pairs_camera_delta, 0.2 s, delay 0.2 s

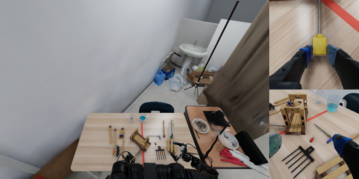R 316 494 971, -75 -30 59, 64 -54 54, 79. L -10 638 1055, 53 7 85, 72 50 -49, 22. Camera 1221, 1 -71 -71

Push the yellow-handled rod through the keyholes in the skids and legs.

R: position x=+0 y=+0 z=+0 rotation rx=+0.0 ry=+0.0 rz=+0.0 grip=+1 | L: position x=+5 y=+5 z=-3 rotation rx=+0.8 ry=-2.1 rz=-2.5 grip=-22
